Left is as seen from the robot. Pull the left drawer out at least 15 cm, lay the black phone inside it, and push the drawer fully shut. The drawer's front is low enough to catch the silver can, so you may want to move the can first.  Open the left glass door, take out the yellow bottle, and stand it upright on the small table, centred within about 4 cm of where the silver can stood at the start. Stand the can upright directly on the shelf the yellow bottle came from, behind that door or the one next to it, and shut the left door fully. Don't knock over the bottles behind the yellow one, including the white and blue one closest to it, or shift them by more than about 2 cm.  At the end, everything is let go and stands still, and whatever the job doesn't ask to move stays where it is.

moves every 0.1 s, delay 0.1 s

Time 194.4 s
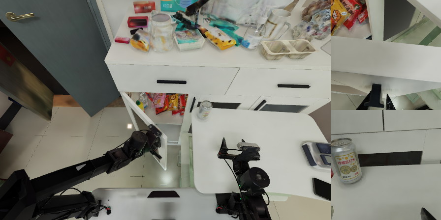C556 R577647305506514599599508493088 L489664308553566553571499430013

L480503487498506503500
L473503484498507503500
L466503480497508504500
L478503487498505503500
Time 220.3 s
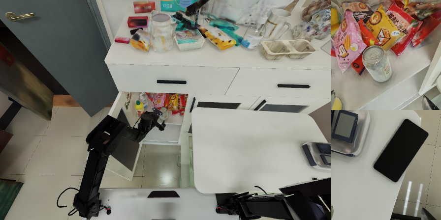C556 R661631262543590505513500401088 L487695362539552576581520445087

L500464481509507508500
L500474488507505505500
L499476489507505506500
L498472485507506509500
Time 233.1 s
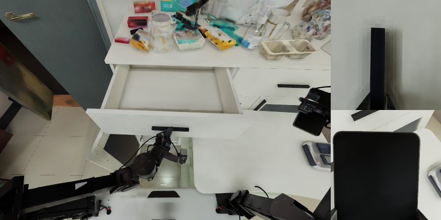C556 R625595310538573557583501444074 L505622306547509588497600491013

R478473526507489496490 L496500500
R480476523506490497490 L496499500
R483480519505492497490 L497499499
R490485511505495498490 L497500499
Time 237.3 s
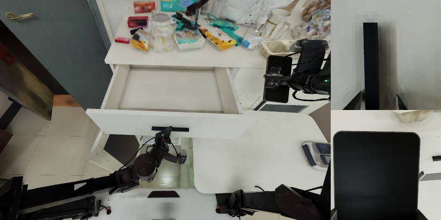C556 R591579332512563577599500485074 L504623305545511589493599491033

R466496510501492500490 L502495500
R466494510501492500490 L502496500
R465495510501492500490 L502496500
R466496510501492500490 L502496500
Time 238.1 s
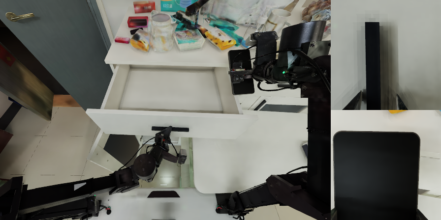C556 R563578339493563577600500509074 L504623305545511589493599491033

R469514507496495499490 L502497500
R471516508496496499490 L501498500
R477523507494498499490 L501498500
R481528506493499499490
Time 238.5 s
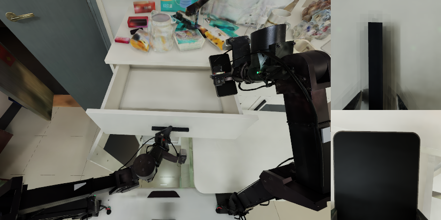C556 R549585341486569571598500520074 L504622305545510589494599491033

R483529506494500499490
R484529505494501499490
R485529505493501499490
R487529505493502499490
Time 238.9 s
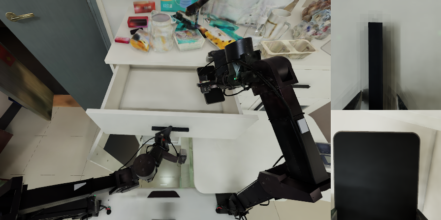C556 R542598342486577562598500522074 L504622305545510589495599491033

R487533504492502498490
R488533504492501498490
R490530504493501499490
R493531503492501499490
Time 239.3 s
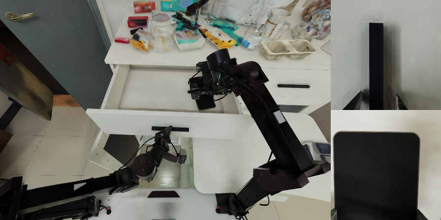C556 R537612343489584552598499521074 L504622305545510589495600491033

R494533502491501498490
R496527502492501498490
R497525501492501499490
R499523499492500499490
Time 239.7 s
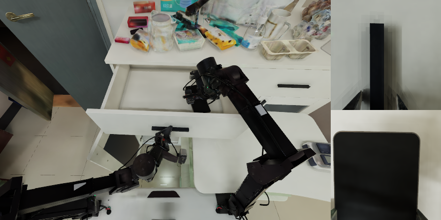C556 R535624344492590543598499520074 L504622305545510589495600491033

R501523498492500499490
R501515498494500499490
R501511498497501499490
R501511498
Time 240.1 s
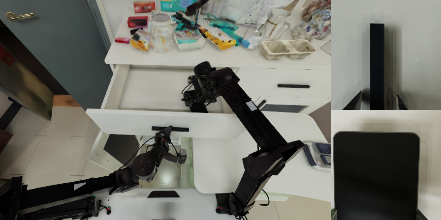C556 R535631344493593535598499520074 L504622305545510589495600491033

R501510499499500499490
R500505499
R500502499500500500490
R501503499
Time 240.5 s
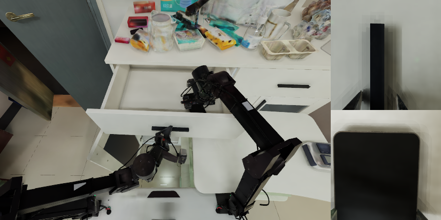C556 R535636344494594533598499520074 L504622305545510589495600491033

R501503499
R501505498
R502506496
R502505496
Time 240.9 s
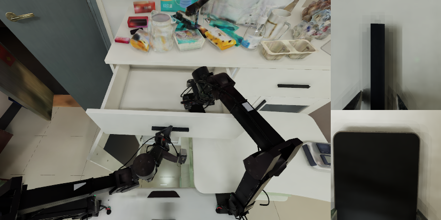C556 R535637345493593535598500520074 L504622305545510589495600491033

R502505496497500499490
R502505496497500499490
R501505496497500499490
R501505496497500499490
R502505496497500499490
R502505496497500499490
R502505496497500499490
R501505496497500499490
R501505496497500499490
R501505496497500499490
R502505496497501499490
R502505496497501499490
R502505496497500499515
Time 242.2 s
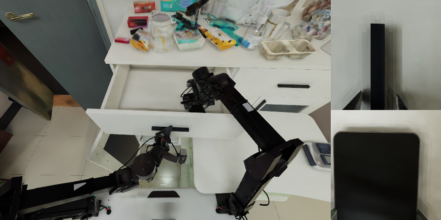C556 R535637345493593535598500520074 L504622305545510589495600491033

R502505496497500499515
R501505496497500499512
R502505496497501499500
R502505496497501499500
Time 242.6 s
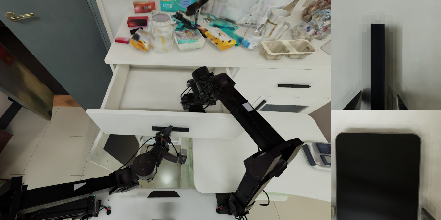C556 R534637345493593535598500521087 L504622305545510589495600491033

R502505496497501499500
R502505496497500498500
R502492496500500499500
R503479496502501499500
R502467496506501500500
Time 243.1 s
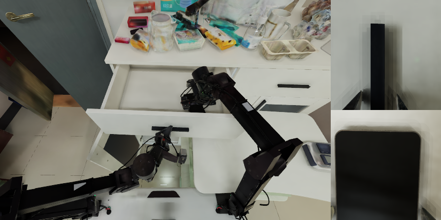C556 R535636344493594534598500521087 L504622305545510589495600491033

R501460495510500501500
R501463494509500501500
R502461494511500501500
R503462492512500501500
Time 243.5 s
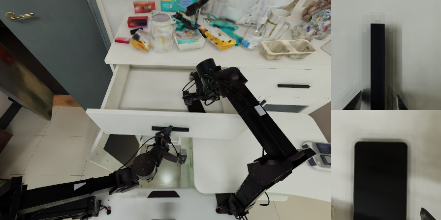C556 R534624343491590543598500521087 L504622305545510589495600491033

R503458492513500502500
R502472496509501501500
R503473496509501501500
R505467494511500501500
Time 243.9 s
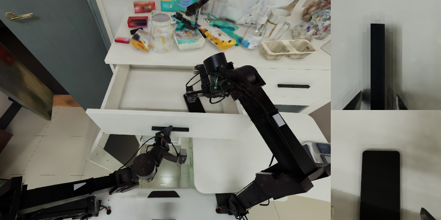C556 R535612341489583554598500520087 L504622305545510589495600491033

R507457492515500502500
R505470495511500501500
R506472494510501501500
R509470492511501501500
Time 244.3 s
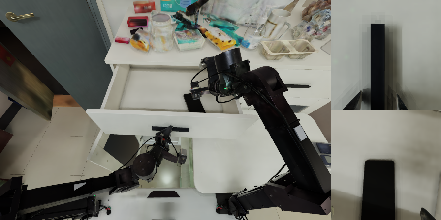C556 R537600339486575564598500520087 L504622305545510589495600491033

R512461488515502502500
R519466485515504501500 L501500509
R525474482513505500500 L502500519
R527478481511506500500 L502499526
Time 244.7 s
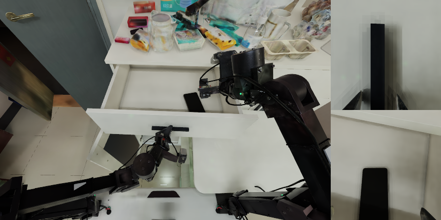C556 R543589333487564576598500518087 L504622307545510589495600491033

R529485481510507500500 L502500531
R530492480508508500500 L502500534
R531496479507508500500 L502499536
R531497479506508500500 L503500537
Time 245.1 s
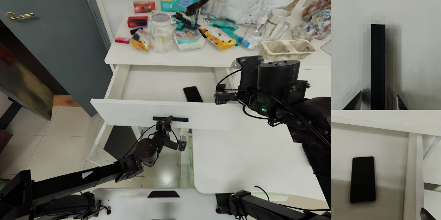C556 R553585326492557582600499510087 L505622317545510589496599491033

R531498479506508499500 L503499536
R531499479506508499500 L503499536
R519497488504505499500 L502500522
R519497488504505500500 L502500523
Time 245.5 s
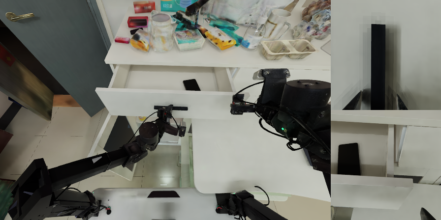C556 R566586317502552586600499498087 L505622332544510589496599490033

R525500484505506500500 L505500528
R528499479506507499500 L505500535
R525498481506505499500 L502501538
R523499484504505499500 L502501538
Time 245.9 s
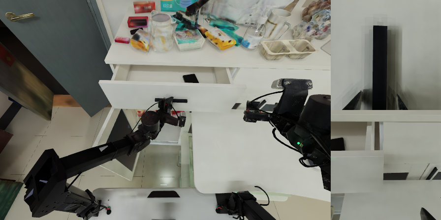C556 R575586311510548587599499490087 L506621341545510589496599490033

R519499486504504500500 L502501535
R518499487504503500500 L502501536
R518499487504503499500 L502501537
R510498492503501499500 L502501526
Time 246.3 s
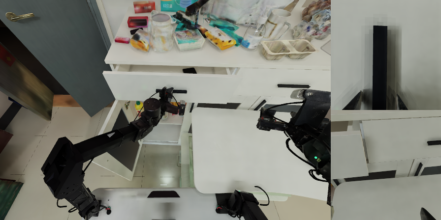C556 R586587304517544588598501480087 L506621357544510589496599490033

R506497495503500499500 L501502521
R508498495503501499500 L504502520
R505498497 L505502523501503501500
R500497500 L503502524
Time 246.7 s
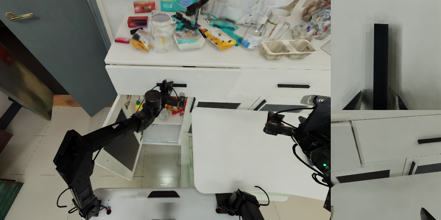C556 R590588301520542588597501477087 L506621366544510589497599490033

R499497501 L502502517
R499497501 L502503510
R499497501 L500503508
R500497501 L497503509
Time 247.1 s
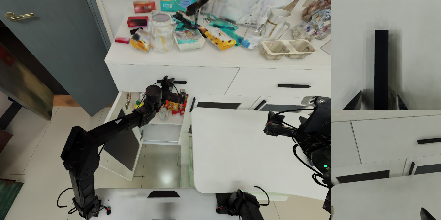C556 R590588301520542589597501478087 L508620370546510588496599491033

R500497501 L491503500
R500497501 L486503492
R500497501 L487502492
R500497501 L495495488
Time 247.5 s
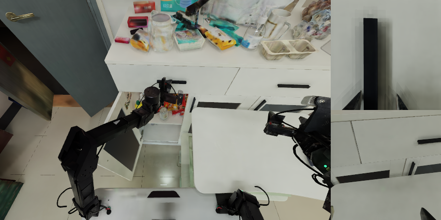C556 R590588301520542589597501478087 L504623370544512589495599489033

R499497501 L499494484502503500500
R499497501 L500496484
R500497501 L501496487
R500497501 L502497489
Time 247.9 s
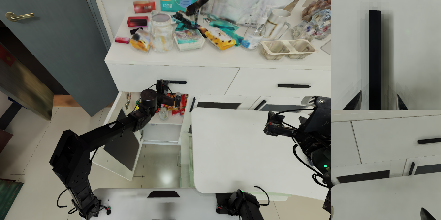C556 R590588301520542589598501478087 L501622366543511590495599490033

R500497501 L502498490
R500497501 L502497489
R500497501 L501497489
R501497501 L502497490
